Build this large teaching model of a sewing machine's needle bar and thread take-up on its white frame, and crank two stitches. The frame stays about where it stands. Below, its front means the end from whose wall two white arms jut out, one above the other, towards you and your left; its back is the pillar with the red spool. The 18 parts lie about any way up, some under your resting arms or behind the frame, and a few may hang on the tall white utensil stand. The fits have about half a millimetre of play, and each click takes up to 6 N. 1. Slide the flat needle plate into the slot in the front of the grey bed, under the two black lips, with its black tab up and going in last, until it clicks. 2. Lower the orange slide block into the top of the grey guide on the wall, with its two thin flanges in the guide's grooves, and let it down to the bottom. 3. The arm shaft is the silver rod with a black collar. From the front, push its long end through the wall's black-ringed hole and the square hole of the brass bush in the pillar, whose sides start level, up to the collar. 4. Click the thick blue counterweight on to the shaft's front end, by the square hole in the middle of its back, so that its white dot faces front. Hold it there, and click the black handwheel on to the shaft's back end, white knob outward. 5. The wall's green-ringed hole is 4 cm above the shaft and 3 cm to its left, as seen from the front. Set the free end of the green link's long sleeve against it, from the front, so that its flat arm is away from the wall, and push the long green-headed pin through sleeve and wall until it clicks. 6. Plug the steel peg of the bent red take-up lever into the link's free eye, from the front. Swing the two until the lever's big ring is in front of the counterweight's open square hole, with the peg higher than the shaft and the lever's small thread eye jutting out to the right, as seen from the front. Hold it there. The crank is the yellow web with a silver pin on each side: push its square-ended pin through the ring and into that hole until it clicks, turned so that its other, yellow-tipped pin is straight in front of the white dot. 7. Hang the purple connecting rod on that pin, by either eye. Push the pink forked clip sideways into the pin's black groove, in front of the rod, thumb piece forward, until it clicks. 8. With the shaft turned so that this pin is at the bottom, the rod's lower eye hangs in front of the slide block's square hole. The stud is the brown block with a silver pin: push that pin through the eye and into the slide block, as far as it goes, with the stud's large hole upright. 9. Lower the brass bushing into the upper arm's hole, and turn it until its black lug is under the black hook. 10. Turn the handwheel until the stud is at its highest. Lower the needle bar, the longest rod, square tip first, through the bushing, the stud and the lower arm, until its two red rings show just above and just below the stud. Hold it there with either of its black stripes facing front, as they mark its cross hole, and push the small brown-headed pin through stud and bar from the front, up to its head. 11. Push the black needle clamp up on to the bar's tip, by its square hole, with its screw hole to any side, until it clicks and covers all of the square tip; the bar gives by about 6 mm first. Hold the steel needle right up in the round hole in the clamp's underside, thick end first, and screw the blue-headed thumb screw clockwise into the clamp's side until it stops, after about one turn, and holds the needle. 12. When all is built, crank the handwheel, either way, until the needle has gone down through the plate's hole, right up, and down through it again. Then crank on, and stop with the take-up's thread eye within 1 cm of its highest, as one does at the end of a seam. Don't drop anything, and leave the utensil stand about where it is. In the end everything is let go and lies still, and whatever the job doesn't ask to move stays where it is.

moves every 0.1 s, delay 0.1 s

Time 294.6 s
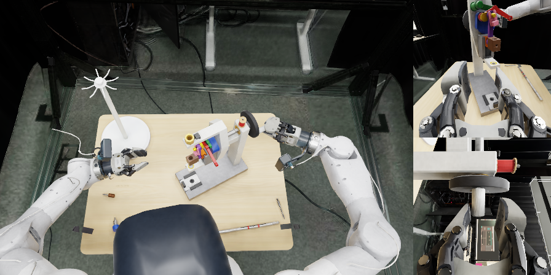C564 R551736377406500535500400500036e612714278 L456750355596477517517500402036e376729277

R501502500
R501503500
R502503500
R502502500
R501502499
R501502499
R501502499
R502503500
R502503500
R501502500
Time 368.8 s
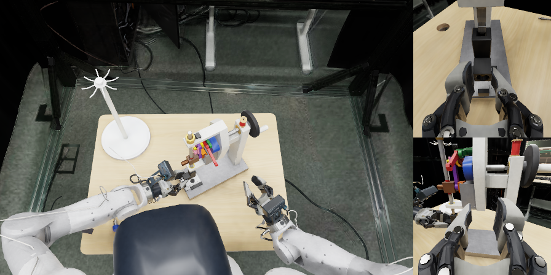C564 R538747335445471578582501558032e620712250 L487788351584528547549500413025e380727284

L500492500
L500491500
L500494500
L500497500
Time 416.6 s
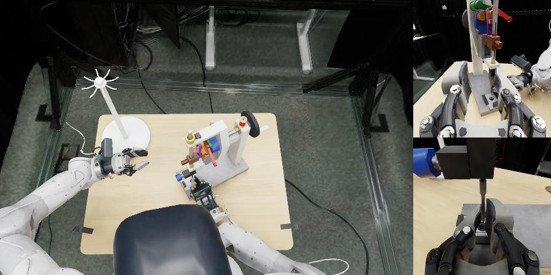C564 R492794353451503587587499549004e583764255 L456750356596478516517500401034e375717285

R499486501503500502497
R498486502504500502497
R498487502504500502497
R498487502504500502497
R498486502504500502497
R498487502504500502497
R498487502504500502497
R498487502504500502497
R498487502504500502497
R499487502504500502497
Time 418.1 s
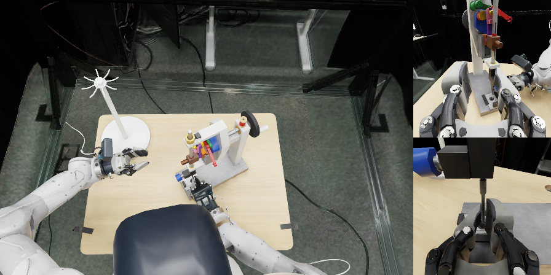C564 R492794353451503587587499549004e584764254 L456750356596478516517500401034e375717285

R499488503503500502497
R498488503503500502497
R498488503503500502497
R499488503
R499488503
R499491503502500501497
R499493502
R499495502
R500498502501500500497
R500500501
R500501501
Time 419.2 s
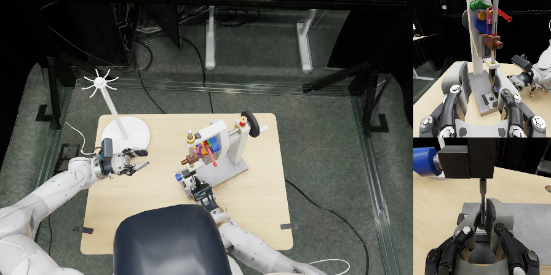C564 R492794353451502587587499549004e584764254 L456750356596478516517500401034e375717285

R500503499
R500504497
R500504497
R500504498
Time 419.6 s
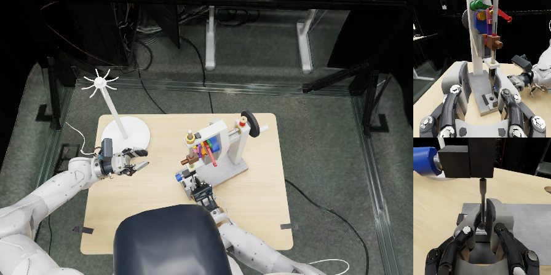C564 R492794353451501587587499549004e584764254 L456750356596478516517500401034e375717285

R500504499
R500504499
R500503499
R500503499
R500503499
R500503499
R500503499
R500503499
R500503499
R500503499
R500503499
R500502499
R500502499
R500502499
R501502499 L503506499494498502500
R501502499 L506512497488497503500
R501502500 L510519492479495505500
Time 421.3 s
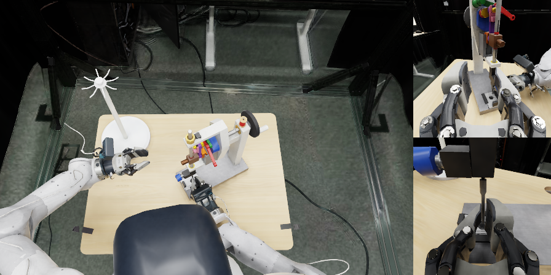C564 R492794352451501587587498549004e584764254 L457752356596481521519492402034e374716283

R500502500 L512525491472492507500
R500502500 L513525488470490505500
R501502500 L513522489471489503500
R501502500 L514521489470490500500
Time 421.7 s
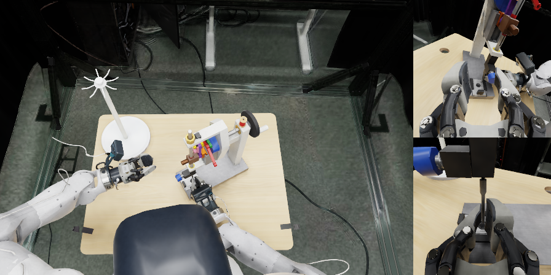C564 R492794352451501587587498549004e584764254 L461762354593499537534460415034e369713279

R500502500 L513519490470489497500
R501502500 L513518490472489493500
R501502500 L513517489472490489500
R501502500 L513517489472492486500
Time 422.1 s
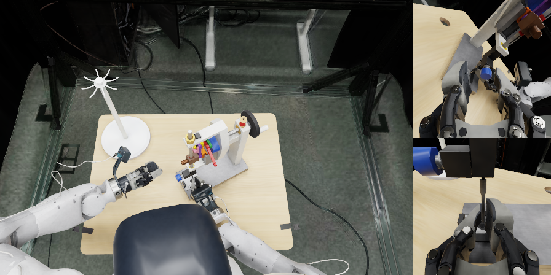C564 R492794352451501587587498549004e584764254 L466771351585513551541423451034e368712277

R501502500 L512515489474494484500
R501502500 L511512490475496481500
R500502500 L511512491475497480500
R500502500 L510511493476499479500
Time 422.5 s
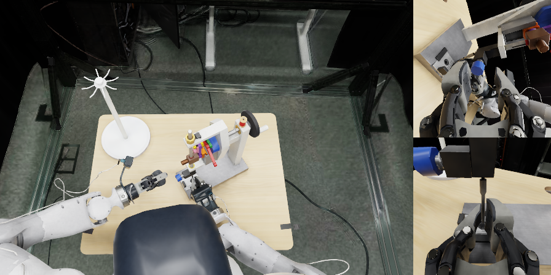C564 R492794352451501587587498549004e584764254 L470775348584511552524404482034e370716277

L510510492477501478500
L510512493477502478500
L511513493477503479500
L506508496487502488500
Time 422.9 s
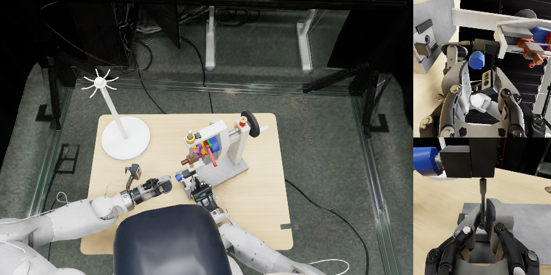C564 R492794352451501587587498549004e584764254 L475779344588501548489403522034e374722279

L501503499497501497500
hold
hold
hold
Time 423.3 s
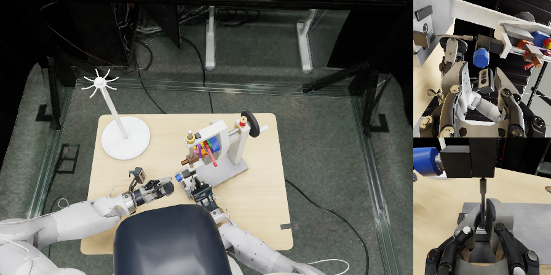C564 R492795352451501587587499549004e583764254 L475780344588499547486404525034e375724279

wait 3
R500501500
R500502500
R500504500
R500505500
R501505499
R501504498
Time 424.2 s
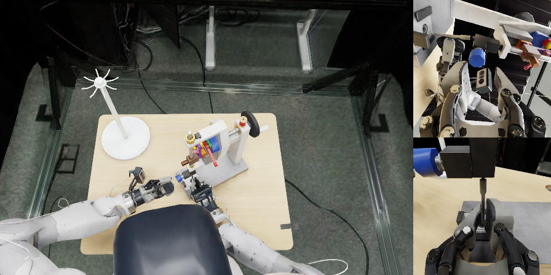C564 R492796353451500587587498549004e583765254 L475780344588499547486404525034e375724279

R502504497
R502503495
R502503496
R501502498
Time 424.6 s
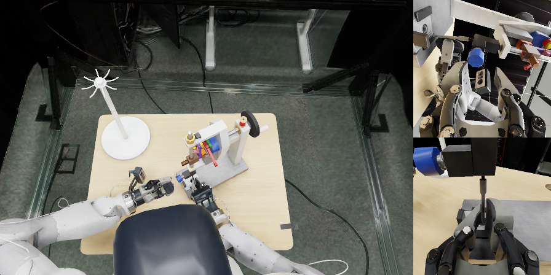C564 R492796352451500587587499549004e583765254 L475780344588499547486404525034e375724279

R501502499
R501502499
R501502499
R501502499
R501502499
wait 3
R501500500
R501499500
R500497500
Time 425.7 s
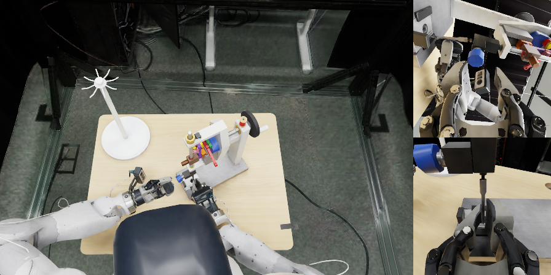C564 R493797351451501587587498549004e584764253 L475780344588499547486404525034e375724279

R500496500
R500495501
R500495501
R500495502
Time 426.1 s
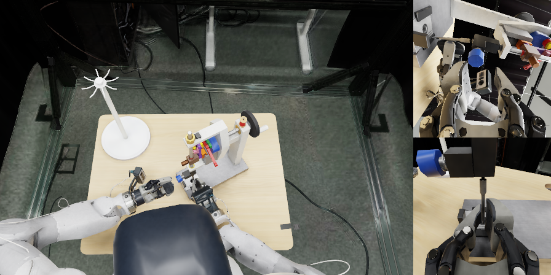C564 R492795351451501587587499549004e584764253 L475780344588499547486404525034e375724279

R499495504
R499496505
R498496506
R498497506
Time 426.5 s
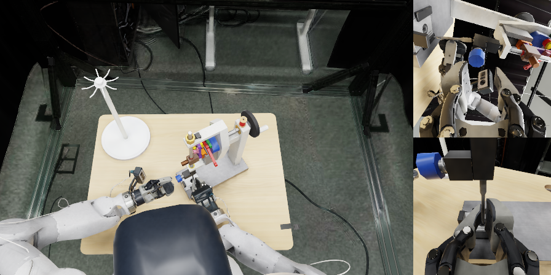C564 R492795352451501587587499549004e584764254 L475780344588499547486404525034e375724279

R497496507
R498496506
R499496504
R499496503
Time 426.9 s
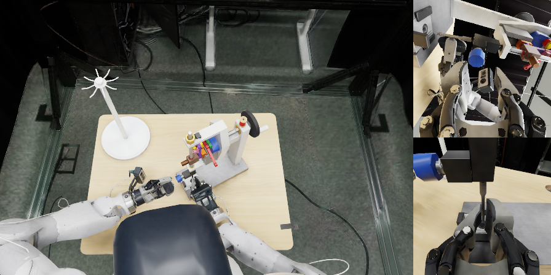C564 R492795353451502587587499549004e583764255 L475780344588499547486404525034e375724279

R499496503
R499496503
R499496503
R499496503
R500496502
R500496502
R500496502
R500497502
R500497502
R500497502
R500497502
R500497502
R500498502
R500498501
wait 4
R500498501
R500498501
R500496501
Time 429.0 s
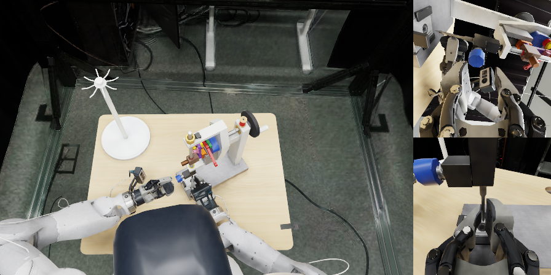C564 R491794353451501587587499549004e583764255 L475780344588499547486404525034e375724279

R500494501
R500492501
R500492500
R500493500
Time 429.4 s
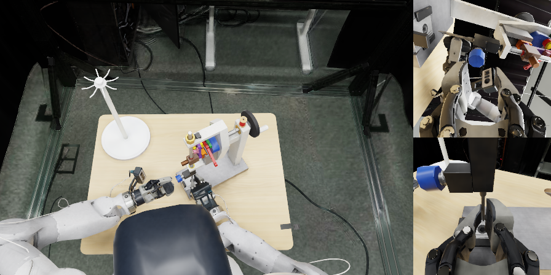C564 R491792353451501587587499549004e584764255 L475780344588499547486404525034e375724279

R500494500
R500495500
R500497500
R500498500
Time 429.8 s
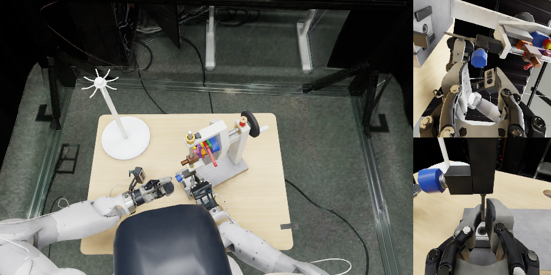C564 R491791353451502587587499549004e585764255 L475780344588499547486404525034e375724279

hold
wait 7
L503501501502498500500
L506502502504496500500
L509502502502497499500
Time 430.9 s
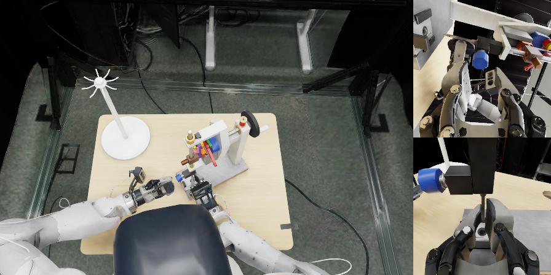C564 R491790353451501587587499549004e585764255 L476780344587499549486404522034e376725280

L509501503
L508499505
L504500504e502506496
L503499504e501506495
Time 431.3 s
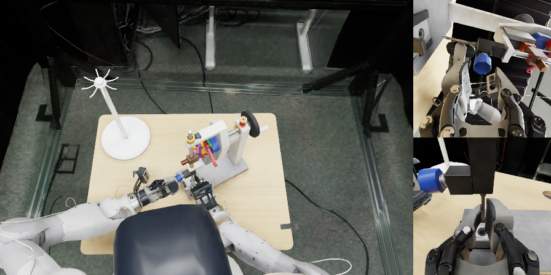C564 R491790354451501587587499549004e585764255 L480780346587498550485403521034e378728280

L503500503
L505499503
L506500503
L505499504
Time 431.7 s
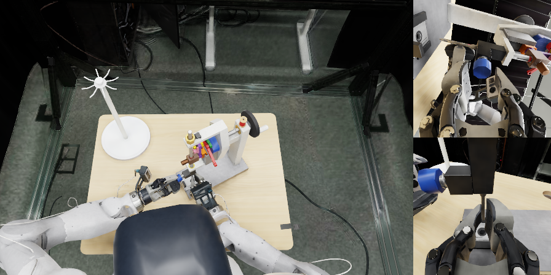C564 R491790354451501587587499549004e585764255 L481780346586497550485404522034e379729280

L503499503
L501499503
hold
L500499501501500501466
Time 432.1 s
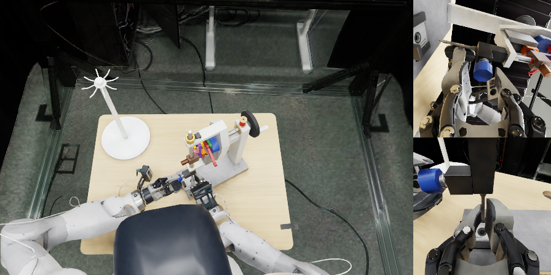C564 R491790354451501587587499549004e585764255 L482781347586498550485404522034e379730280

L500498501501500501466
L500498501500500500475e499502496
L500499501500500500475e499503496
L500499500500500499475
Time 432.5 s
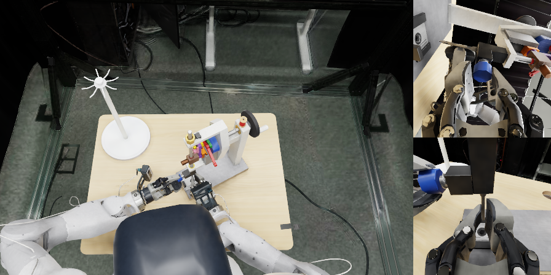C564 R491790354451501587587499549004e585764255 L482781347587498550485403522026e379730280

hold
hold
hold
hold
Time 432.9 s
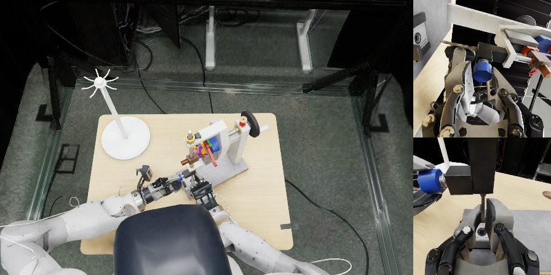C564 R491790354451501587587499549004e585764255 L482781347587498550485404522026e379730280

L500499501506500504490
L500499501512500507490
L500499501519499511490
L500499500524499514490
L500499500525499515490
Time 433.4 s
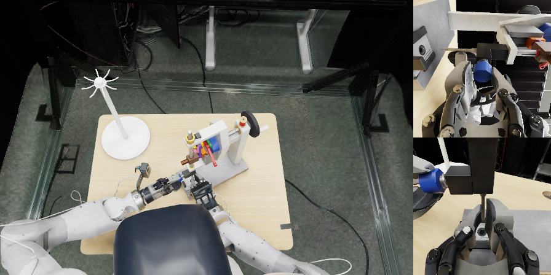C564 R491790354451501587587499549004e585764255 L482781347586498550500400495026e379730280

L501499501525500515490
L501499501525500515490
L501499501526499516490e499503495
L501498501526499515490e499504495
